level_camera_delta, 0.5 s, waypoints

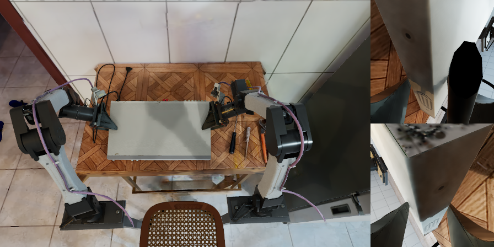R 103 793 409, -82 57 -3, 54 79 31, 50. L -295 794 406, 85 52 9, 52 -81 -28, 49. Camera 856, 1 88 47, 100 -1 0

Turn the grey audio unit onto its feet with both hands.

R490526526484496504480 L510526522479502495482
